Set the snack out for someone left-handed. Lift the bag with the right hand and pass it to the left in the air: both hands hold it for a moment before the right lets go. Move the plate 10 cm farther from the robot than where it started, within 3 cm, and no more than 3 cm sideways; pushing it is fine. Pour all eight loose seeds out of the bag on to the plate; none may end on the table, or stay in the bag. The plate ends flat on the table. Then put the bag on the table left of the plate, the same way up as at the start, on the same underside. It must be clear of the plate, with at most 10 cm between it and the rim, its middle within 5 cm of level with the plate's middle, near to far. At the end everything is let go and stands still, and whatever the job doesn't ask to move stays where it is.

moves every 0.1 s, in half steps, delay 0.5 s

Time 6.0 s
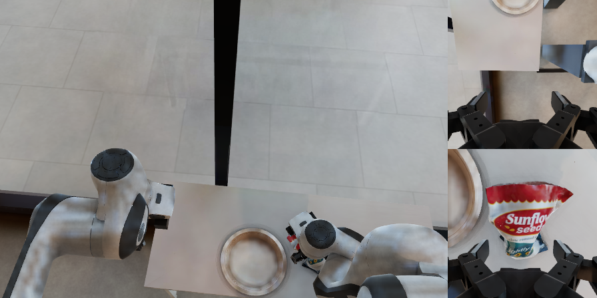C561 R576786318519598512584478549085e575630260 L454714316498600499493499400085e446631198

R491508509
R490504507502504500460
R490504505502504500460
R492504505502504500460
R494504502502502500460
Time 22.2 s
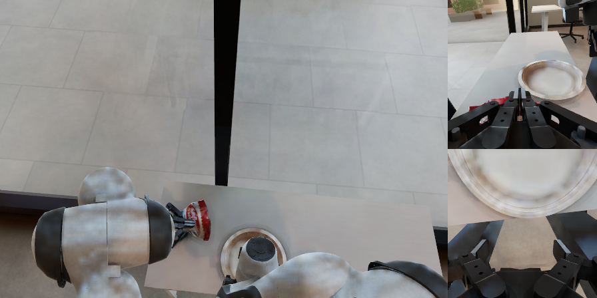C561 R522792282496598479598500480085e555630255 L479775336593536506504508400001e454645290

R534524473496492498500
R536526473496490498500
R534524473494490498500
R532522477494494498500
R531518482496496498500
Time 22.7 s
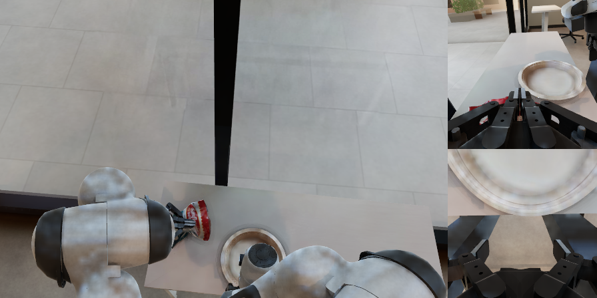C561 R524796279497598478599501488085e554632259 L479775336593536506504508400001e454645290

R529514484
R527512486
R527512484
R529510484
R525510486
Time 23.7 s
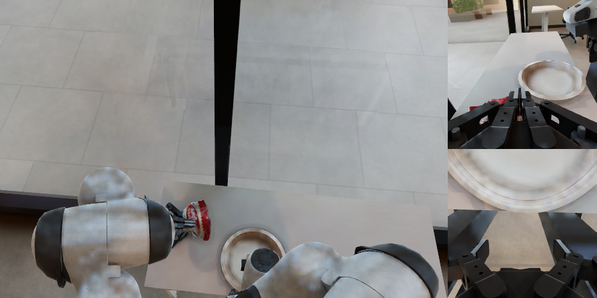C561 R527799276498597477600501493085e553633262 L479775336593536506504508400001e454645290

hold
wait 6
R485486519500508498500 L484492499500500500540
R475474534500516496500 L468482498500500500540
R460458551500526494500 L448472498498502498540
R450446560499532490500 L434462497498502498540
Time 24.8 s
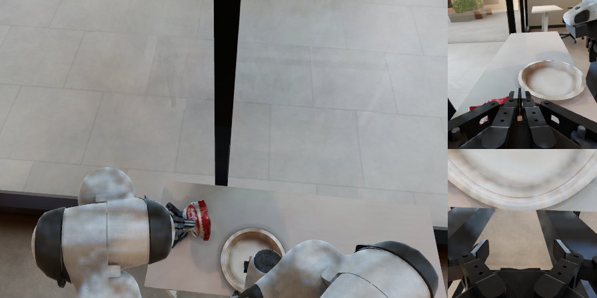C561 R529800275498597476600500494085e553634263 L479775336593536506504508400001e454645290

R447440562499534490500 L426454498498500498540
R445436562499536488500 L424450498500500500540
R446438560499538488500 L425448496500500500540
R446438560497538488500 L427448496500502500539
R463456539497528490500 L452460498500502500530
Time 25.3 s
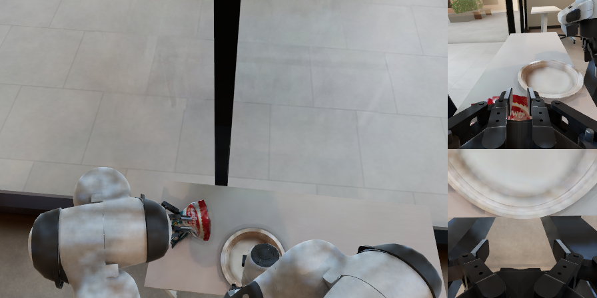C561 R526797280498597477599499487085e554633261 L475774335593536505503507400026e452645290

R463460541497528490500 L456464497498502500522
R459462545497532490500 L460466497498502500514
R454460552497534488500 L456466495498502498506
R446460560497538488500 L458468497
R443464565497540488500 L462472497
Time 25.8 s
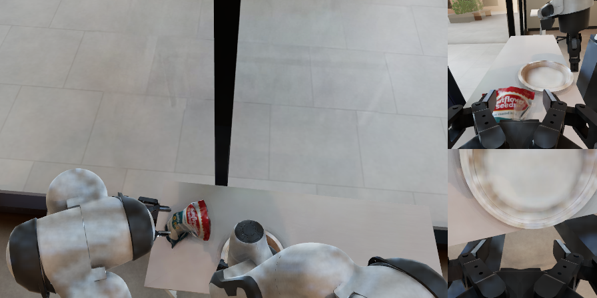C561 R517788292498598479595495468085e555630256 L462768335594535505503506400063e446643288

R444472560495538488500 L470476496
R443484565495538486500 L484482497
R439494569495540486500 L494486498
R443502565495536486500 L500488498
R441510567495538486500 L502490498
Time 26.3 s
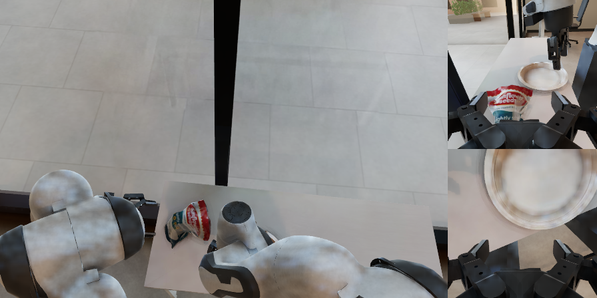C561 R508780303498598480586491449085e554630255 L453762335594534504502505400085e442642286

R439514569495538484500 L500490498
R443516565495536486500 L500492498
R439518569495536486500 L500494498
R437522571495538486500 L502496498
R441522567495536486500
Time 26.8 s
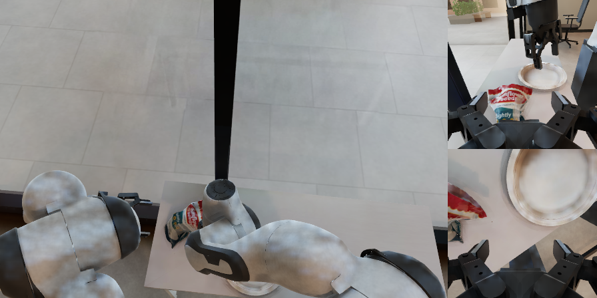C561 R499774316498598481571488431085e552632259 L450760335594534504503504400085e441641286

R437524571497538484500 L504502498
R437524573497538484500 L504502498
R439522569497536484500 L504504498
R443522563497532486500 L502502498
R450520554497528488500
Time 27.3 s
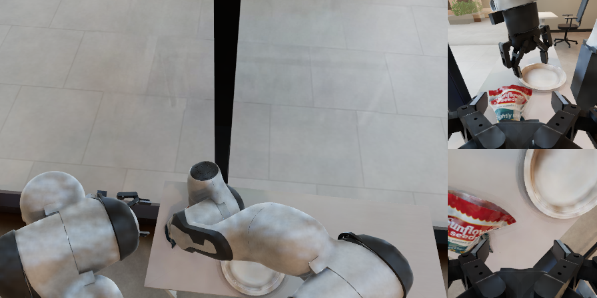C561 R489775328499598480553484417085e545639267 L449759335594534504502505400085e441641285

R455518546497524488500
R463516537497520490500
R466512531497518490500
R474510522497512492500
R477508518497510492500
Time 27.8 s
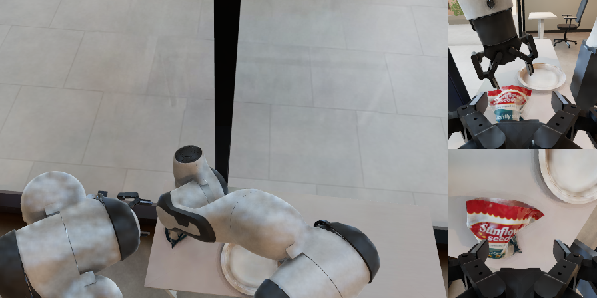C561 R480777340501598480534481408085e539647274 L450759335594534503502505400085e441641285

R479508514497510492500
R479508514497510492500
R479508514498510494500
R479508514498510494500
R483508507498508494500
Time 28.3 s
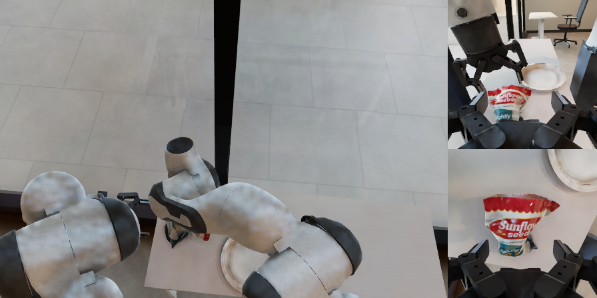C561 R476779346501598480523480405085e535653277 L450759334594534503502504400085e441641285

R486506503498506494500
R488506499498504494500
R490504497498504494500
R490502497
R492502497
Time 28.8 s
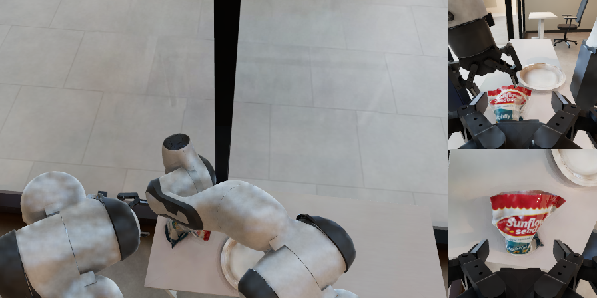C561 R474779349502598480519480404085e534656279 L450759334594534503502504400085e441641285

R492504497
R494504498
R496504500
hold
hold
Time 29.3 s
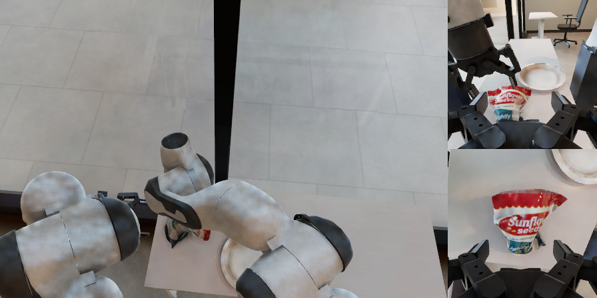C561 R473780350503598480517479404085e533657279 L450759334594534503502504400085e441641285

hold
hold
R500498496
R500498496
R500498496
